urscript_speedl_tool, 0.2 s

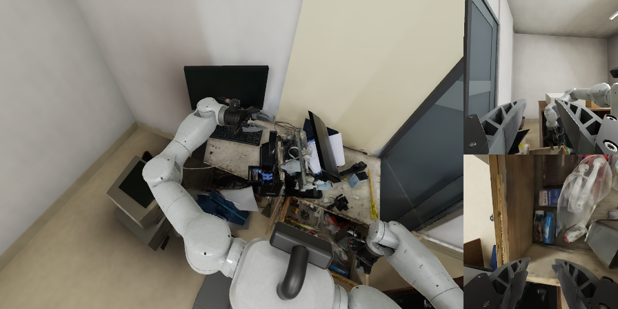R 533 1007 160, -3 98 -19, 40 18 90, 36. L 124 556 529, 84 -24 -49, -50 -1 -86, 39. Camera 1028, 0 81 58, 100 0 0

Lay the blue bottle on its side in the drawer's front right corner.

speedl(in_tool([-0.003, 0.001, -0.006, -0.02, 0.00, 0.00]), a=5) # right
rq_move(134) # right
speedl(in_tool([0.000, 0.000, 0.000, 0.00, 0.00, 0.00]), a=5) # left
rq_move(126) # left
